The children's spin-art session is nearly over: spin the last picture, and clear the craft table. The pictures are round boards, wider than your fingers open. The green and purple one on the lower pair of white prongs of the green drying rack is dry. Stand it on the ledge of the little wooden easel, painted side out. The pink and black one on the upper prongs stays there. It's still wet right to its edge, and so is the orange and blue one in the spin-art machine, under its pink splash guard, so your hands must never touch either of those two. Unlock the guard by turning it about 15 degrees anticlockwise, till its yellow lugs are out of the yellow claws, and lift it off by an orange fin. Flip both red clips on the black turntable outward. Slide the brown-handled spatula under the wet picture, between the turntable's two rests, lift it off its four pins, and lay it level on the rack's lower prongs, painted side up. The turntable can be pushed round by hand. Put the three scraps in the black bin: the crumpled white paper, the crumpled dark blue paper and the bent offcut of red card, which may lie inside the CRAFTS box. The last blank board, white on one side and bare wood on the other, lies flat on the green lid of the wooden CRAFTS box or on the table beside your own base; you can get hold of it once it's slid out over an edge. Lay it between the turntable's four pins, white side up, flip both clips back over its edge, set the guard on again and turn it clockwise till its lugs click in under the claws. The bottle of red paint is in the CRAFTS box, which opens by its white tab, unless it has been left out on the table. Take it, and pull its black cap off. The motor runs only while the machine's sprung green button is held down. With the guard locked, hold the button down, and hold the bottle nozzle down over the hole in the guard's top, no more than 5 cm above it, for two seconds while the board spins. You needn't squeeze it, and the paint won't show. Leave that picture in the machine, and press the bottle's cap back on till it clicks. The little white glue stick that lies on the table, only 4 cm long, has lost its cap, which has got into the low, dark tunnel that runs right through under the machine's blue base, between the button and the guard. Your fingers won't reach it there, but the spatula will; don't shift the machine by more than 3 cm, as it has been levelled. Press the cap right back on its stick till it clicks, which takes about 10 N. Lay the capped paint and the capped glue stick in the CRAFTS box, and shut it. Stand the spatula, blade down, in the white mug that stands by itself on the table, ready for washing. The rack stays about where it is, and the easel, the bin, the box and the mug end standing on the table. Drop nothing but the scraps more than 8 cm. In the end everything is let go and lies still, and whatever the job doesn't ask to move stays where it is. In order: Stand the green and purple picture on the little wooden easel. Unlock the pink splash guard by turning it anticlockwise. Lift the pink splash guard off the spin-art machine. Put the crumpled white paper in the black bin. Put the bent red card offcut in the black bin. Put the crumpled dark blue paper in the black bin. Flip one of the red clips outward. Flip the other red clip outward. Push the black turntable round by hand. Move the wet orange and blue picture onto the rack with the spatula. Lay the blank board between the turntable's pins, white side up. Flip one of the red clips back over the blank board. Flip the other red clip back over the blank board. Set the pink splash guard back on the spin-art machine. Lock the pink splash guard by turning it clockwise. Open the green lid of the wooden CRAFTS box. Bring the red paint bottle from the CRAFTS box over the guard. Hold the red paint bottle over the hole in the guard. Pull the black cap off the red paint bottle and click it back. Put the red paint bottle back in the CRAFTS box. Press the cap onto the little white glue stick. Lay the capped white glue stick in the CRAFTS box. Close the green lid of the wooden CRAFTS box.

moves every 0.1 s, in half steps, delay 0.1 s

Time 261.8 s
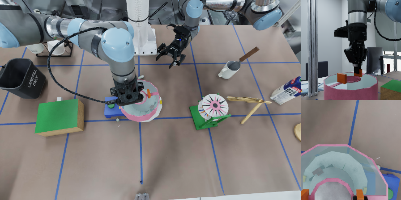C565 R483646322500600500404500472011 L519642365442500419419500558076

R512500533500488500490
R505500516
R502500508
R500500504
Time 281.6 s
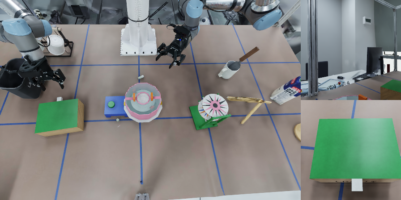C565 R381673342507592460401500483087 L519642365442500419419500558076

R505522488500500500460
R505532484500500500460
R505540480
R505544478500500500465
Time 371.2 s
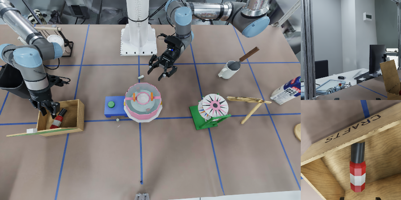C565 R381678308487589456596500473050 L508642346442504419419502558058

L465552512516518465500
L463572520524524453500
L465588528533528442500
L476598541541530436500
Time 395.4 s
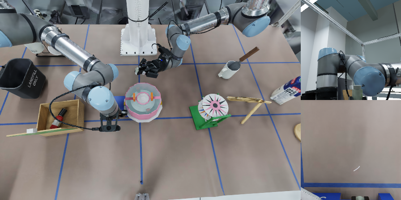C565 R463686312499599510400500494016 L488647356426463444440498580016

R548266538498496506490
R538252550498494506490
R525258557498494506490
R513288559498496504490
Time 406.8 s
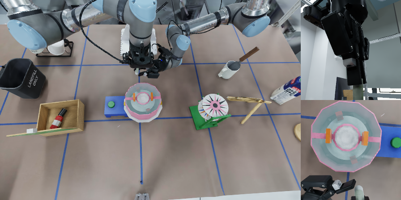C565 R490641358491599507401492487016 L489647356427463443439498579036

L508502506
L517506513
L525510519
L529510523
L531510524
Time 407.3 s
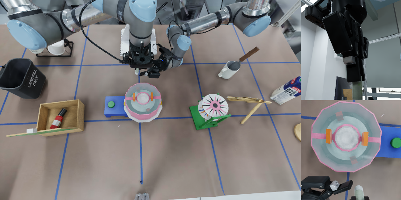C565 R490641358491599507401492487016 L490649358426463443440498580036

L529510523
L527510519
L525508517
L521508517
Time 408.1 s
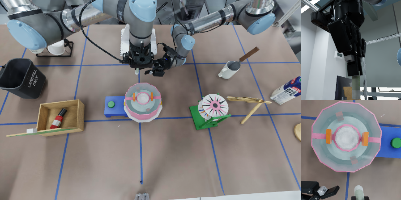C565 R490641358491599507401492487016 L496652362426463443440498580036

L514502511
L512502509
L512502509
L510500506
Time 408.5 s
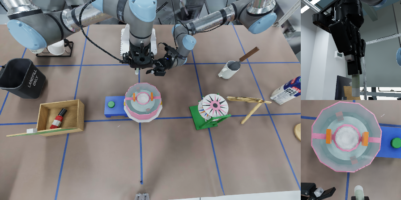C565 R490641358491599507401492487016 L498652364426463443440498580036

L510500506
L508500506
L508500506
L506500504
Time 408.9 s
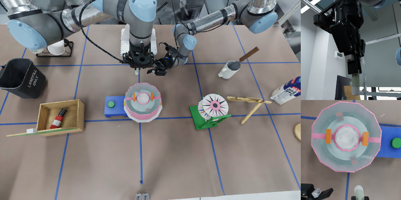C565 R490641358491599507401492487016 L499653365426463443440498580036

L506500504
L506498504
L506498504
L506498504
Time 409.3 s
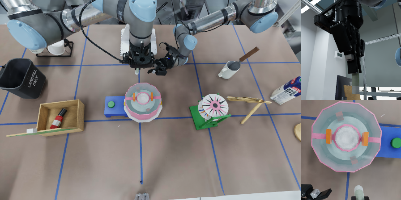C565 R490641358491599507401492487016 L500653365426463443440498580036

L506498504
L506500504
L506500504
L506500504
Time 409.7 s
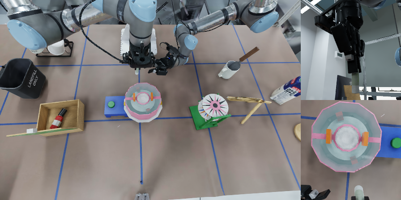C565 R490641358491599507401492487016 L501654366426463443440498580036

L504498502
hold
hold
hold
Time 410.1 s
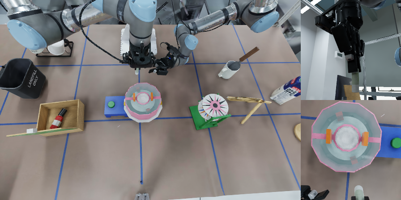C565 R490641358491599507401492487016 L501654366426463443440498580036

hold
hold
hold
hold
hold
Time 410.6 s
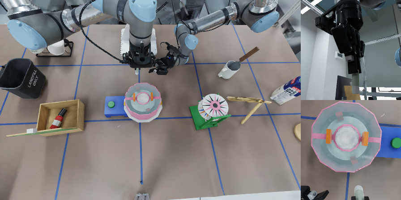C565 R490641358491599507401492487016 L501653366427462443439498580036

hold
R496506494498498500490
R481520477496496496490
R458542452490494494490
R430564423485490489490
R397582395479486485490
R364594375475482481490
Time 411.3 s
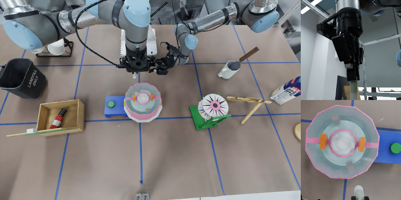C565 R486646353493600504401494485016 L501653366427462443439498580036

R334596364471478479490
R308592363467476478490
R288580370463476478490
R332554404471482483490
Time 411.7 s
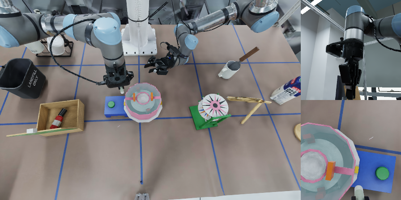C565 R467658337501600492403500477016 L501653366427462443439498580036

R326540415469482484490
R327526428471482485490
R321516435469480486490
R326508448471482487490
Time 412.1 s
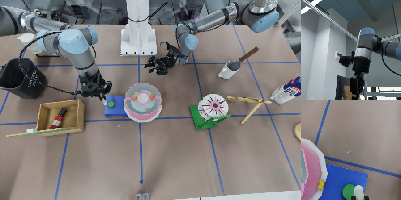C565 R443665325510597479405503469016 L501654366427463443439498580036

R348500461473484489490
R383494474478488493490
R425492484486492495490
R456492490490496498490
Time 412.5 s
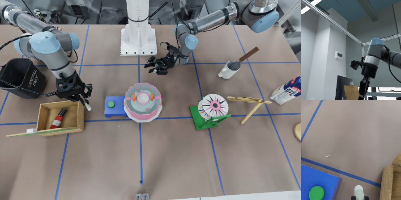C565 R426665321516594470407503462016 L501654366427463443439498580036

R478494495
R490494496
R496496498
R500496498
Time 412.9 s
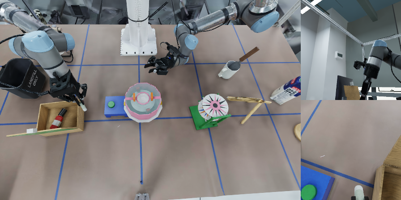C565 R423665320516593468408503462016 L501654366427463443439498580036

R500496498
hold
hold
hold
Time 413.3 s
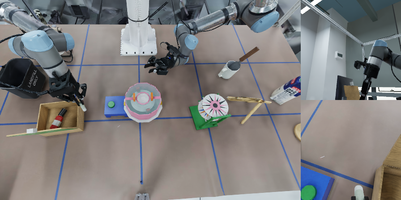C565 R423665320516593467408503462016 L501654366427463443439498580036

hold
R494504496
R479514487496496498490
R453526472490492496490
R422540460484490495490
R396548453480486493490
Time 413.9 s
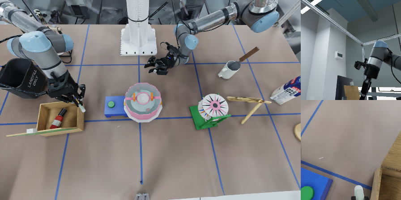C565 R420666318518592465409503460016 L501654366427463443439498580036

R376550450476486493490
R368548456476486493490
R374540464476488495490
R397530475482490495490
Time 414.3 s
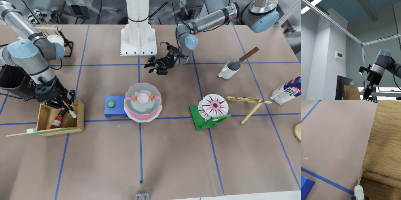C565 R407671312523588459411502455016 L501654366427463443439498580036

R429520487488494497490
R456512492492496498490
R476508497
R486506499
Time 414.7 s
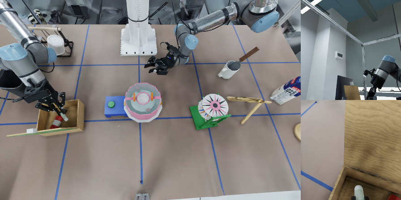C565 R398673310526585454412501452016 L501654366427463443439498580036

R492504500
R494504500
R496504500
hold
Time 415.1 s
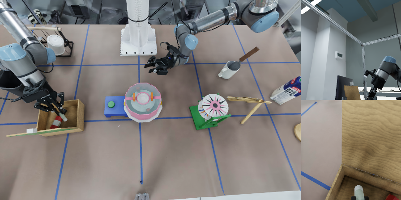C565 R397674310526585454413500451016 L501654366427463443439498580036

hold
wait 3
R504536498
R506604500
R506636502
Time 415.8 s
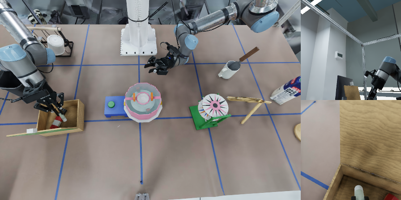C565 R396676310526585454413500451016 L501654366427463443439498580036

R506620504
R506586504
R504550504
R504524502
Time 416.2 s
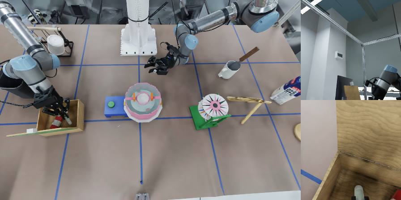C565 R396689310526585454413500451016 L501654366427463443439498580036

R504512502
R504506500
hold
hold
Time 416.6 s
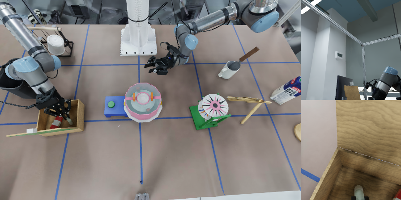C565 R397692310526585454413500451016 L501654366427463443439498580036

hold
hold
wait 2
R498498500500500502518
R498498500500500502518
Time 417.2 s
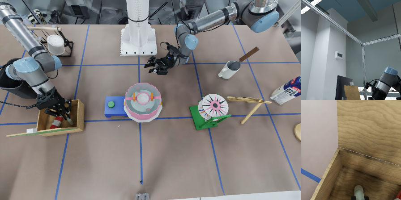C565 R397692310526585454413500451016 L501654366427463443439498580036

R498498500500500502518
R498498500500500500518
R498498500500500500518
hold
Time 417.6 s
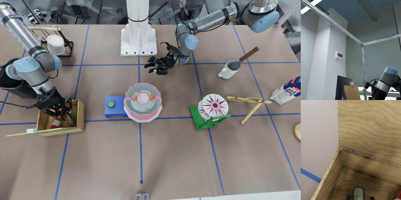C565 R397692310526585454413500451032 L501654366427463443439498580036

hold
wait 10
R500478500
R498424504
R494372510
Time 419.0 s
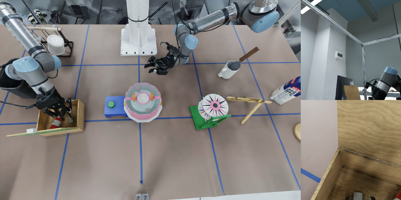C565 R397691310526585454413500451034 L501654366427463443439498580036

R493356514
R493384514
R496422510
R498456508
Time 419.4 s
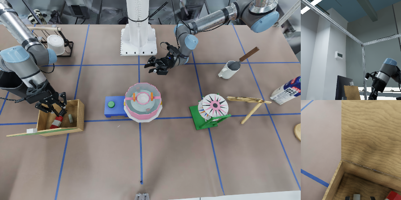C565 R396676311526585454413500451034 L501654366427463443439498580036

R498478504
R498488502
R500494502
hold
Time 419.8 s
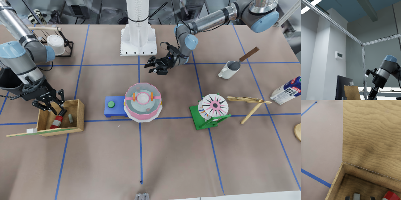C565 R396672312526585454413500451034 L501654366427463443439498580036

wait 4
R498502496
R497498486504502504500
R493492472508504508500
R488484455511506515500
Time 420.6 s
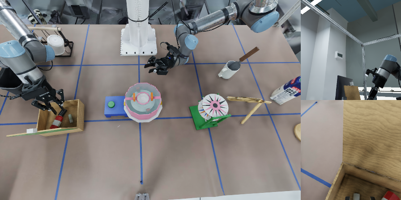C565 R396672311525585454412500452034 L501654366427463443439498580036

R483472441517510519500
R477460431521512523500
R472444427527514523500
R470428424531518524500
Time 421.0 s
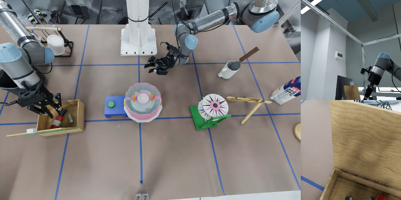C565 R394668304516590460411496455034 L501654366427463443439498580036

R467410428533520522500
R469396434533522520500
R471384445533522516500
R474378455533522512500
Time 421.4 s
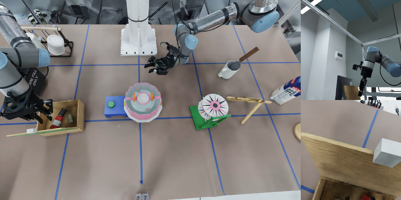C565 R390658296504596472408493462034 L501654366427463443439498580036

R478378467532520508500
R483386475528520505500
R487402483522516503500
R492426490516512501500
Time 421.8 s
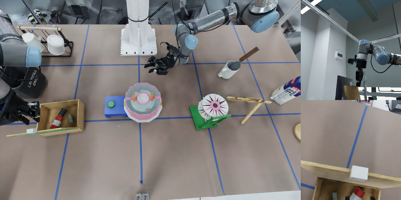C565 R387645292500598483406494468034 L501654366427463443439498580036

R496450494510508500500
R498470496506504500500
R498484498
R500492498
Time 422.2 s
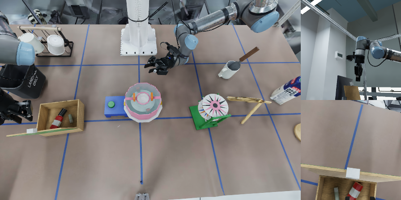C565 R387638291499599488404495471034 L501654366427463443439498580036

hold
hold
hold
hold
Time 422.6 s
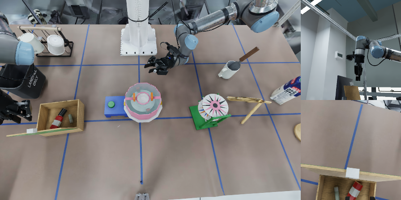C565 R387638291498599488404495471034 L501654366427463443439498580036

R505492486506506500500
R518470459516516499500
R535442434528526497500
R541430430530528495500
R537440446524522497500
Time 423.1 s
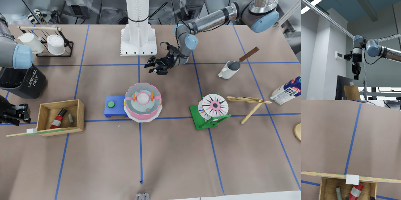C565 R389635287498600494403497476034 L501654366427463443439498580036

R526456465516516497500
R515474481508508498500
R506488490504504498500
R502494496
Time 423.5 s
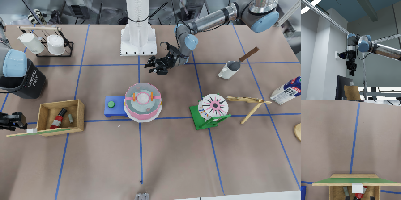C565 R392629282499600502401500484034 L501654366427463443439498580036

hold
hold
hold
hold
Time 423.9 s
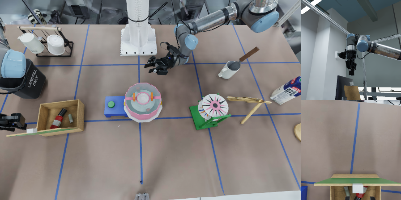C565 R392628281500600503401500484034 L501654366427463443439498580036

hold
R500514500500500500512
R500526500500500500512
R500538500500500500512
R500548502500500502512
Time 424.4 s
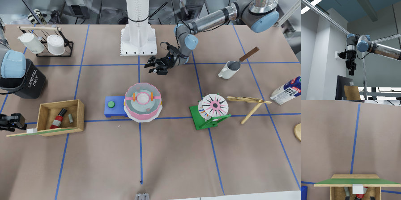C565 R392629281500600503401501484038 L501654366427463443439498580036

R500552502500500502507
R500548502
R500550502
R500550502
